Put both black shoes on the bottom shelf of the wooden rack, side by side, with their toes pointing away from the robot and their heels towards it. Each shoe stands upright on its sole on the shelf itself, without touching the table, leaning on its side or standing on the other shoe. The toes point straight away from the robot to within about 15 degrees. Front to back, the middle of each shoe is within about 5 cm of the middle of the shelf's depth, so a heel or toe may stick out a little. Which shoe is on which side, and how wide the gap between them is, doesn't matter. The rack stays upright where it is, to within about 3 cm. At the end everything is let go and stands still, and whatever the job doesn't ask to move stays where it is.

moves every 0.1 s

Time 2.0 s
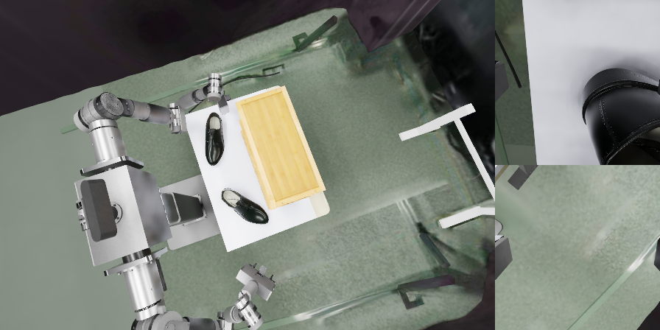C580 R519803174532594511583478449080e476795124 L465816380501600502537501407080e410794366

L501500498498503499500e500500501
R498501499 L504497496492510496500e500498503
R498502498 L507493492487518493500e500497505
R498501499 L510488489484521489500e500496507
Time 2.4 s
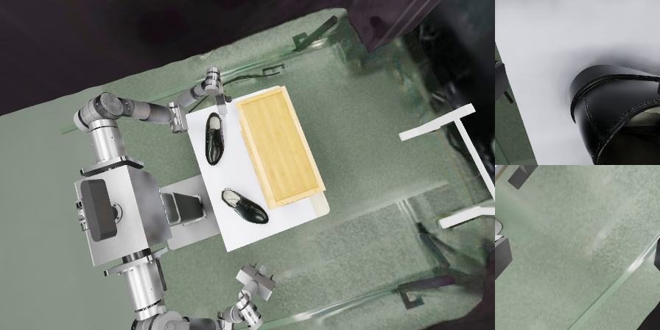C580 R519803174532594511583478449080e476795124 L468815375507599485515485402080e409794367

R498501499 L511484489484521487500e499496507
L509483492488518487500e500497506
L506487496493511490500e500498504
L502494501498503496500e500499502
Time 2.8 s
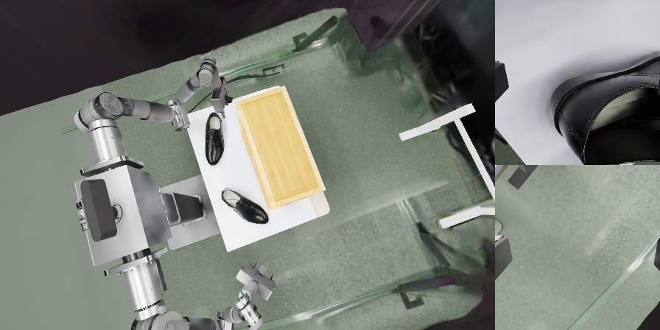C580 R519803174532594511583478449080e476795124 L471810371516593467488469406080e409793369

L500498503
L500498502
L500499502
L500499502
hold
L500499501500502499500e500499502
L501498500501507497500e498499506
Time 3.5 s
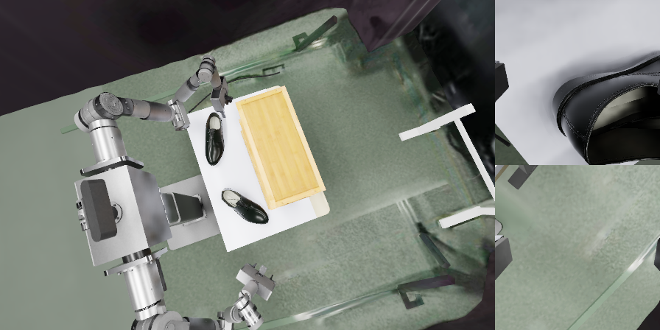C580 R519803174532594511583478449080e476795124 L471809372517593467485470406080e408792370

L502497499503514495500e495497512
L501497498504521493500e492496517
L499497497504526492500e490495521
L497497495504530491500e488493524
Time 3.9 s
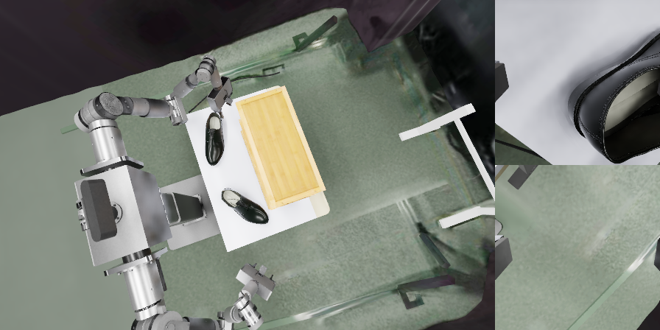C580 R519803174532594511583478449080e476795124 L472808370517593466450478416080e405791377

L495498493504532490500e486492526
L492500491504533491500e485491527
L488501490503533492500e486489526
L486501489501532493500e486489525
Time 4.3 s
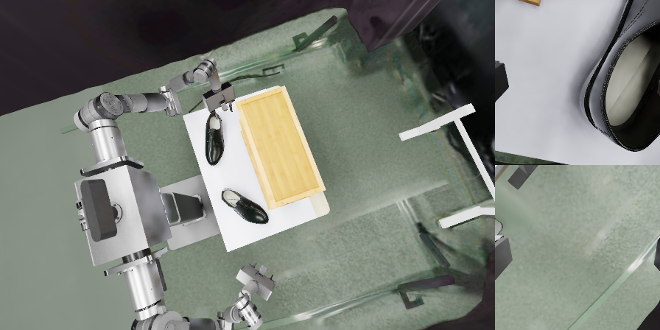C580 R519803174532594511583478449080e476795124 L469807365512592462413491452080e399787387

L485502490500529494500e487489523
L484503491500526495500e487490520
L485503491500521496500e489491516
L488502494499515497500e492493512
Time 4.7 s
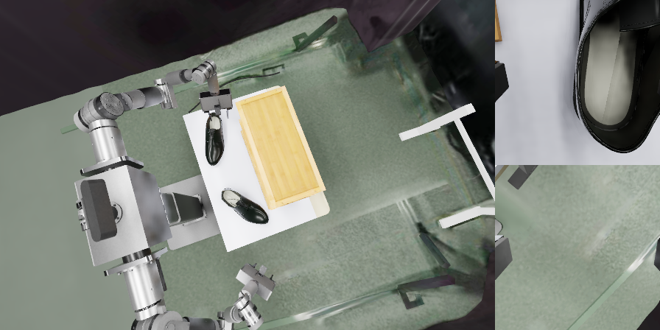C580 R519803174532594511583478449080e476795124 L463808360504591458401498486080e395783395

L492501497499509498500e495496507
L497500500500503500500e498498503
hold
hold
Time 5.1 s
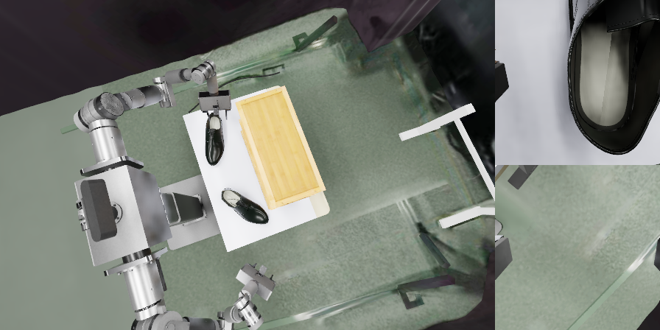C580 R519803174532594511583478449080e476795124 L462808359503590457400499491080e394782396

hold
hold
L502506499500500500468
L504512499500500499468
L504513499500501500488
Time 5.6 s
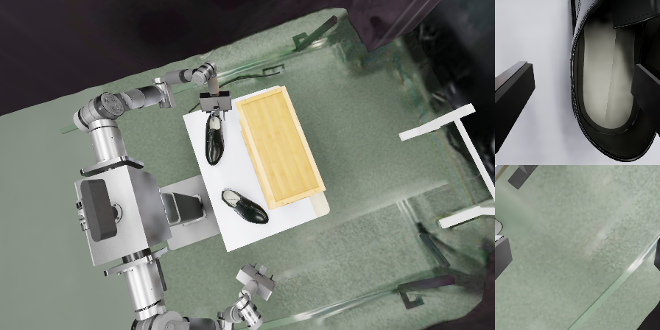C580 R519803174532594511583478449080e476795124 L463811359503590457400500492051e393783396

L502509499
L502508498
L502511498
L501512498
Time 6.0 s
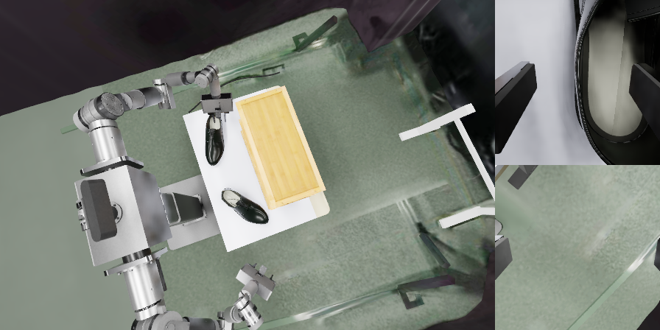C580 R519803174532594511583478449080e476795124 L464815359503590457400499492049e393784395

L500510498
L500508497
L500508497
L499508498
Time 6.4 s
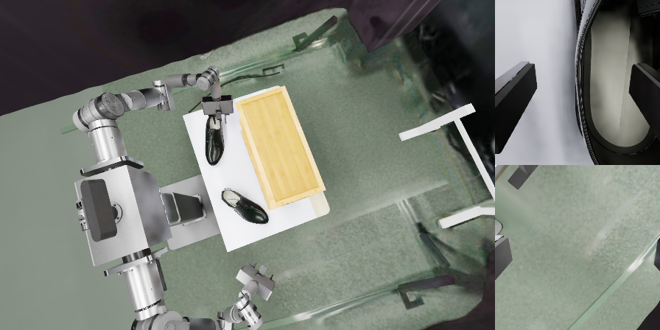C580 R519803174532594511583478449080e476795124 L464819358503590457400499492049e392786394

L499507498
L500506498
L500505498
L499504498
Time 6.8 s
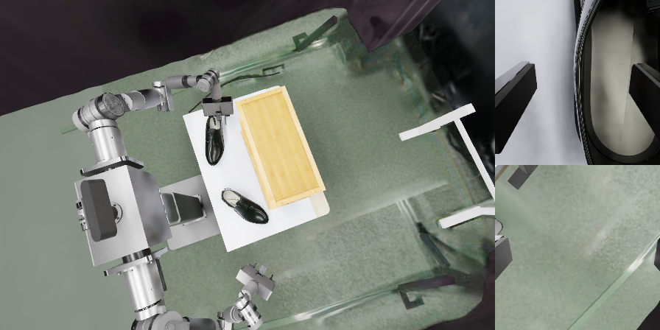C580 R519803174532594511583478449080e476795124 L464821357503590457400499492049e391787393

L499504499
L500504499
L500504498
L500504499
